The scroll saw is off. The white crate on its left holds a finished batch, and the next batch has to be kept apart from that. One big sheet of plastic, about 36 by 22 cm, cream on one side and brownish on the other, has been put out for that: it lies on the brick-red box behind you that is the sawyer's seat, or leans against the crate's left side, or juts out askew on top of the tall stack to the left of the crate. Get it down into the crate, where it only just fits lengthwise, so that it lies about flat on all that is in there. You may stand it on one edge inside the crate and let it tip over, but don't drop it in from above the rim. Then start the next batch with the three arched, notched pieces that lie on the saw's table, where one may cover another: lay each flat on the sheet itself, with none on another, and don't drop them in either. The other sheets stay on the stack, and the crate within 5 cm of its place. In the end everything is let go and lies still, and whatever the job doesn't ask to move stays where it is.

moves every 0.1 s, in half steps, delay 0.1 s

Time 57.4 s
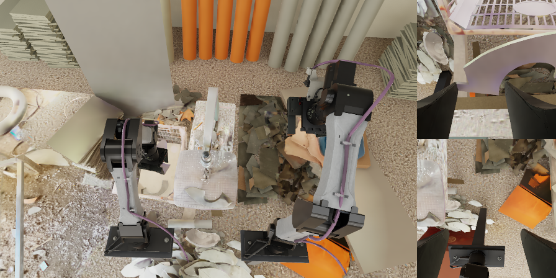C560 R571659351499590543600502497087 L451761367499600497521503598056

L486548541
L485548543504500502490
L485552553504500502490
L482566561
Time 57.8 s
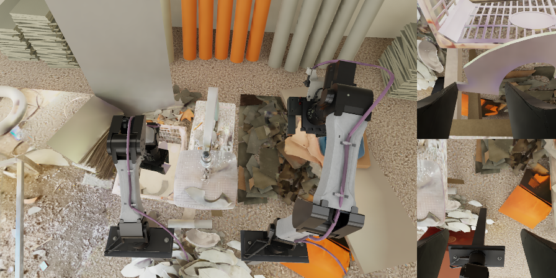C560 R571659351499590543600502497087 L450772371498600496520504598056

L483548543
L483550543502498500490
L485554551
L485570557504498502490
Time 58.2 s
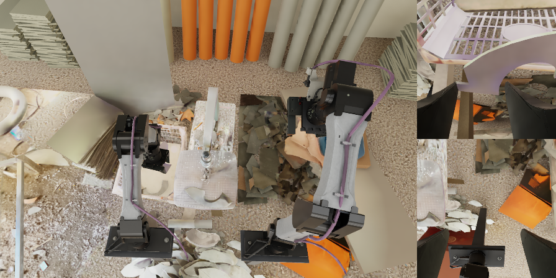C560 R571659351499590543600502497087 L449782376498600495520505598056

L486550537
L486552535
L485558545508496502490
L485572551508494502490
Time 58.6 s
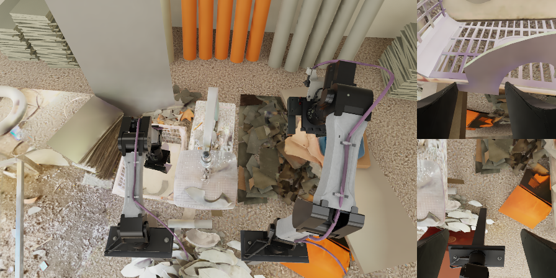C560 R571659351499590543600502497087 L449793381497600494519506598056

L486554533504494502490
L488554533506492502490
L487560543512492505490
L489574547514490505490
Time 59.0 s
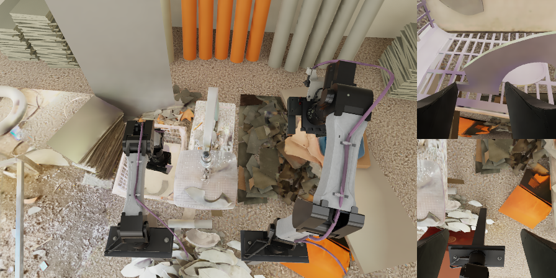C560 R571659351499590543600502497087 L448806385496600497517504598056

L490556531508492504490
L494558528508490504490
L496562540512490505490
L495574544516488505490
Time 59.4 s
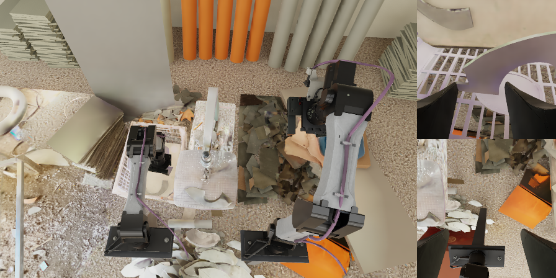C560 R571659351499590543600502497087 L447816387494600499513502599056

L496556530510490503490
L499554520508492502490
L500548528510494503490
L502548530510496503490
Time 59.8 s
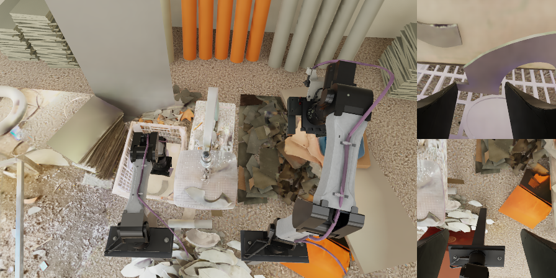C560 R571659351499590543600502497087 L447827389492600502509499600056

L503544524508496502490
L501534522508496502490
L499526518506498502490
L499520518
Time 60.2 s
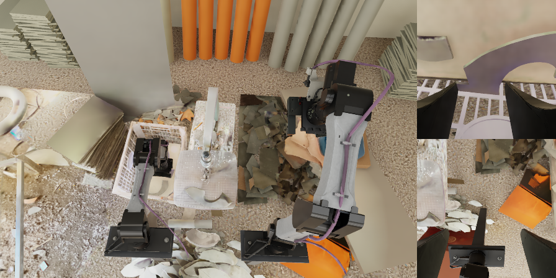C560 R571659351499590543600502497087 L447836390491599504507496600056

L499516518
L499514516
L499514512
L501514510
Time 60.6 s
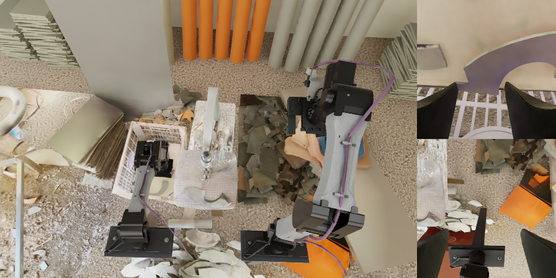C560 R571659351499590543600502497087 L447838392491599506507495600056

L501514510
L499508510
L499502512
L499498514
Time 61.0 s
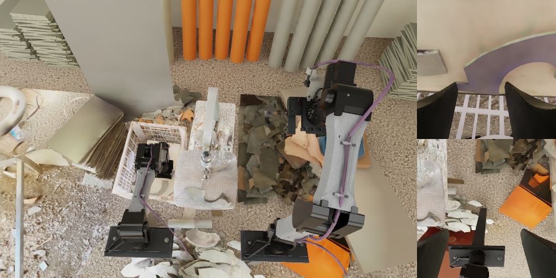C560 R571659351499590543600502497087 L447841391490599506507495600056

L499498514
L499498514
L499498512
L499498510
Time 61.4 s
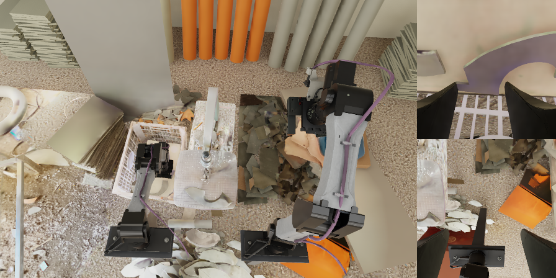C560 R571659351499590543600502497087 L447841392490599506507494600056

L500498506
hold
hold
hold
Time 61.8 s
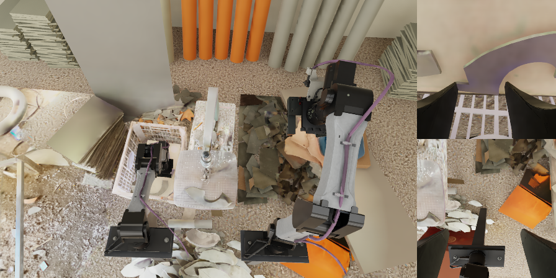C560 R571659351499590543600502497087 L447840393490599507507494600056

L500500500500500500514
L500500500500500500514
L500500500500500500512
hold
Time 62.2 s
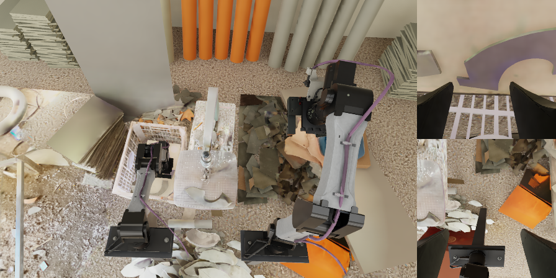C560 R571659351499590543600502497087 L447840393490599507507494600069

hold
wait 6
L501466522
L499430546
L499396554504506500500
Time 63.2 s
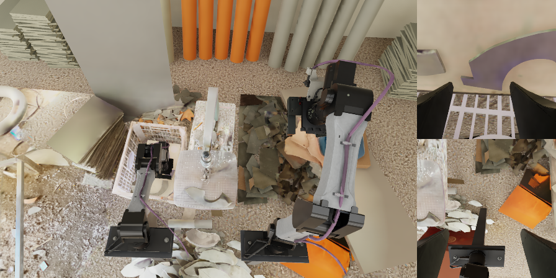C560 R571659351499590543600502497087 L447840390490599503507498600069

L498362574514510499500
L498378574516510499500
L497376556516524501500
L495376520510534501500
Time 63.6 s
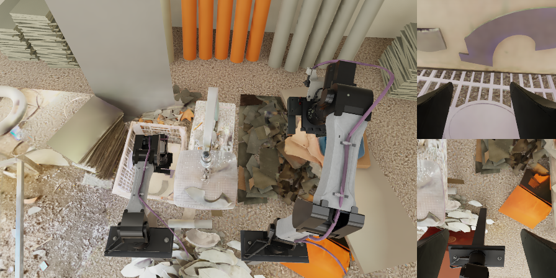C560 R571659351499590543600502497087 L447826395490599504509497600069

L493366490506546502500
L490352499510554503500
L488348497512558503500
L486352491512560505500
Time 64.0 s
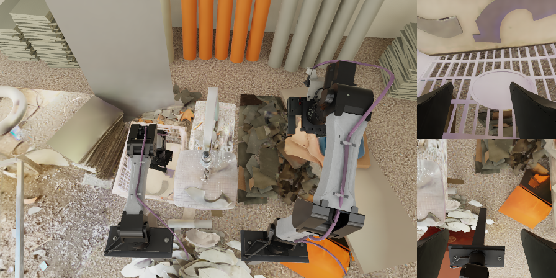C560 R571659351499590543600502497087 L447809390490599505529498596069

L487360477510560505500
L488364469510560505500
L490362467510560505500
L492358467512560505500
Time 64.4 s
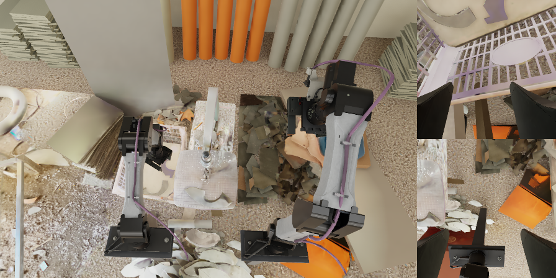C560 R571659351499590543600502497087 L446790383490599509554498584069

L496358468514560503500
L500360462514562503500
L507366456512562503500
L509370448512562505500
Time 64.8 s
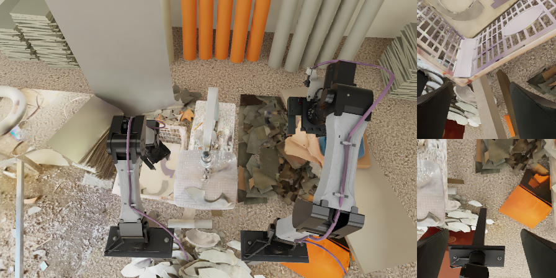C560 R571659351499590543600502497087 L445769376491598516575496566069

L517374445514562503500
L523376443514562503500
L530378442516560501500
L533382442518560501500
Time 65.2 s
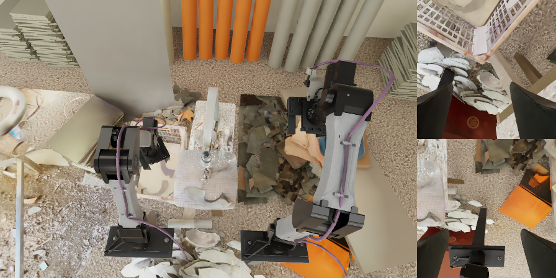C560 R571659351499590543600502497087 L446750366493597522590497543069

L538382440518560499500
L542382440518558497500
L550388437520558495500
L554394435522558495500
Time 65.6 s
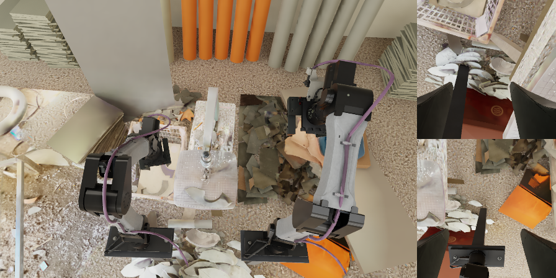C560 R571659351499590543600502497087 L452730355500596529599495516069

L558410429520558493500
L560422429520556493500
L560440431516552495500
L558452435514550495500
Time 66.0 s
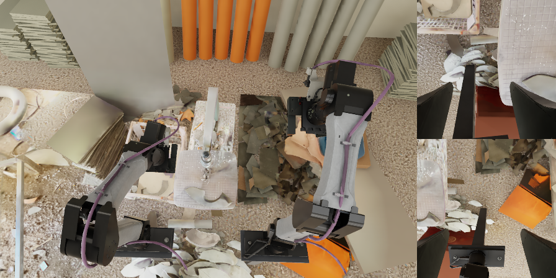C560 R571659351499590543600502497087 L461714344511592537599494487069

L543470448510538497500
L547476451510538497500
L555478447510540497500
L545482455508534496500
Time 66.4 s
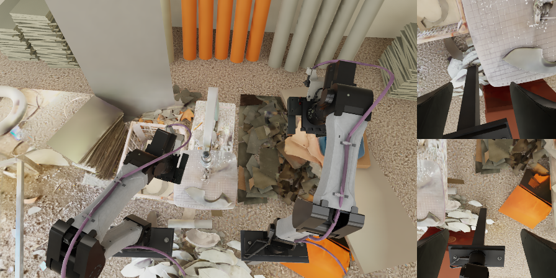C560 R571659351499590543600502497087 L471708336520590538594494465069

L547484457508532496500
L555486455508532496500
L555486459508530496500
L556486461508528494500
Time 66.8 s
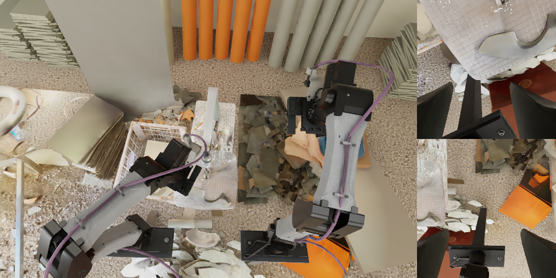C560 R571659351499590543600502497087 L480706328528589535584495446069

L561484460508528494500
L558484465508526492500
L566486470508528492500
L574486468509534490500
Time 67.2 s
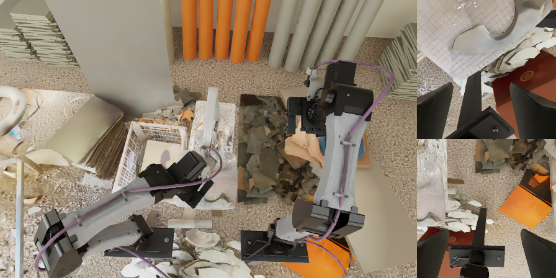C560 R571659351499590543600502497087 L489706320534589531572496431069

L557486477506526492500
L555492483506530492500
L563498486506538492500
L570510496506548494500
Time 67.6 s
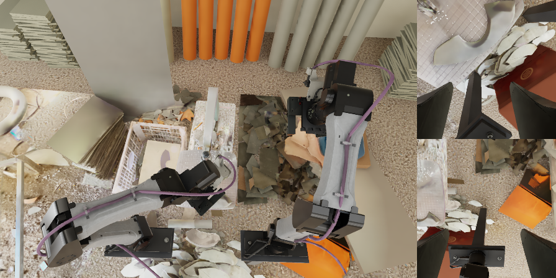C560 R571659351499590543600502497087 L498707315539588527561497421069

L568520506506554496500
L559534516504552496500
L547538517504546494500
L537536516502540494500
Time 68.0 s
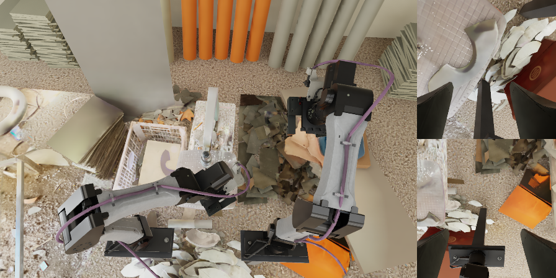C560 R571659351499590543600502497087 L508714317543588519542499409069

L523532511502534494500
L510534505500524496500
L500532498498518496500
L494532494498512498500
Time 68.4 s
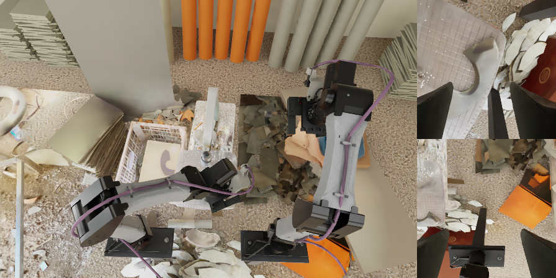C560 R571659351499590543600502497087 L513719320547587515530500405069

L494528494498510498500
L496524494498508498500
L496522494498506498500
L494522496498506498500
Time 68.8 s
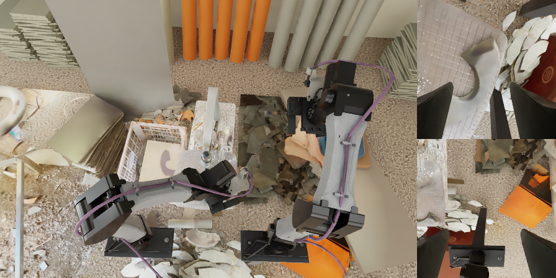C560 R571659351499590543600502497087 L513723320547587514528500404069

L494520494498506498500
L494516494498506498500
L496510496498506498500
L496506496498506498500
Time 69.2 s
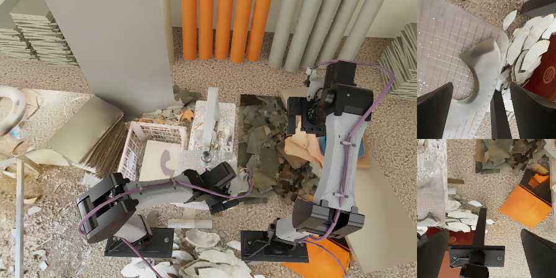C560 R571659351499590543600502497087 L512725320547587514528501404069

L498504496498506496500
L498502496498506496500
L498502496498506496500
L496502496
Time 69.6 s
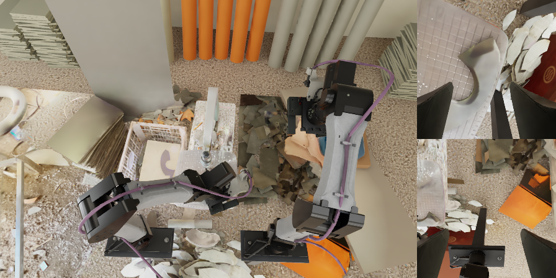C560 R571659351499590543600502497087 L512726319547587513526500404069

hold
L500496498
L502494500
L502494502
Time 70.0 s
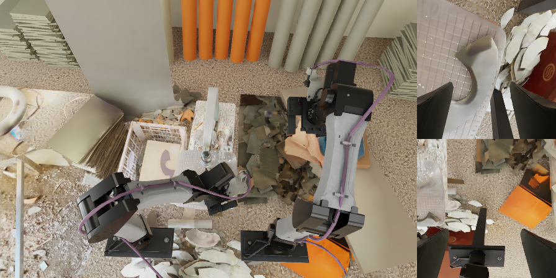C560 R571659351499590543600502497087 L512727319548587511525499403069

L502494502
L502494502
hold
hold
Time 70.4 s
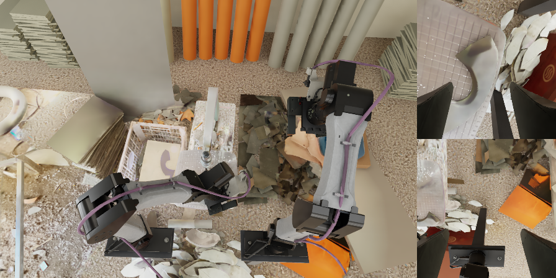C560 R571659351499590543600502497087 L512726319548587511524499403069

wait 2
L502510502
L504518504
L502526502498502502500
L494532498496502506500
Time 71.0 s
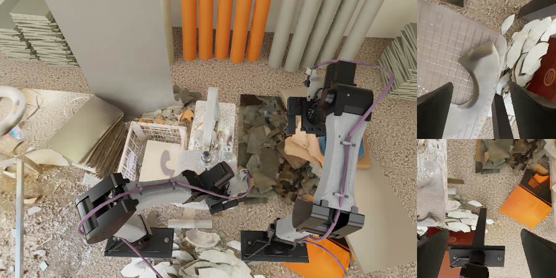C560 R571659351499590543600502497087 L513726320551585513524500403069

L490536495496502508500
L490536493496502506500
L492536496498502506500
L490538493496502506500
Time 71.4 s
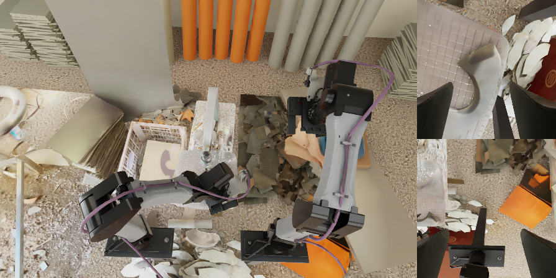C560 R571659351499590543600502497087 L514729320551585513524500403069

L490532493496500508500
L490524493496500508500
L494518496496500506500
L494518496498500506500
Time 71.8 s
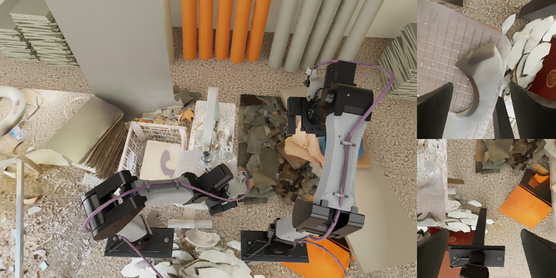C560 R571659351499590543600502497087 L513731320551585512524500403069

L494518496498500506500
L494518496496500506500
L494514496
L496508498
L498504498
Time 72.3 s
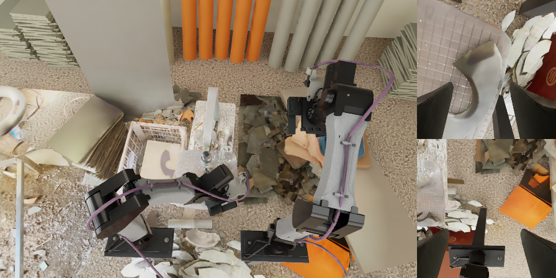C560 R571659351499590543600502497087 L513732320549586511524499403069

hold
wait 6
L498502498500500500460
L498502498500500500460
L498502496500500502460
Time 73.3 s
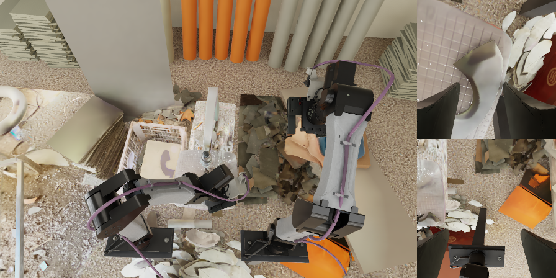C560 R571659351499590543600502497087 L513732320549586512524499403047

L496502498500500502460
L496502498500500502460
L498502498500500502460
L498502498
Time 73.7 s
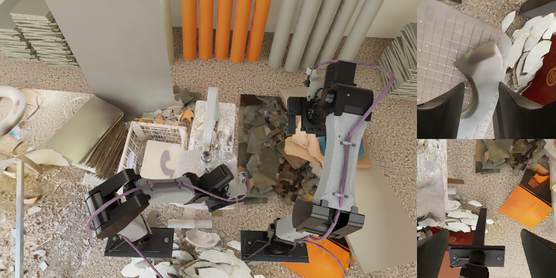C560 R571659351499590543600502497087 L513732320549586511524499403041

L498502498
hold
L498502498
L498502498
L498502498
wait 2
L494478500
L490454499
L456430501504502498490
L433410508511504491490
L431416514517506485490
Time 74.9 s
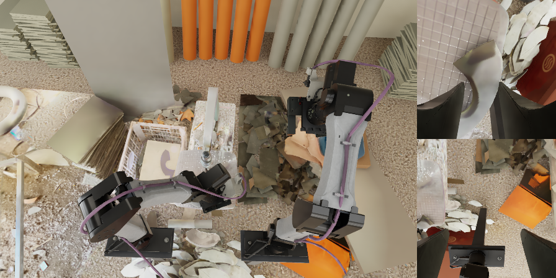C560 R571659351499590543600502497087 L505729318544590508525497403041

L427442508517510489490
L426468502514510495490
L450478501512510495490
L453480509514506497490
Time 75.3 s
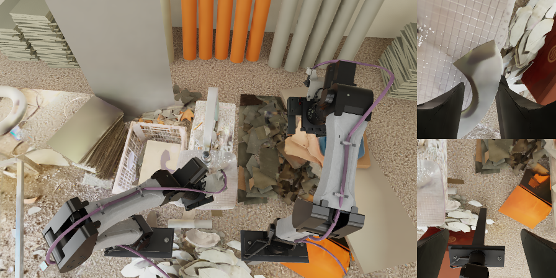C560 R571659351499590543600502497087 L492721318546588512525500403041

L441484517514502501490
L423486519514498505490
L449486519514502501490
L452486529514500505490
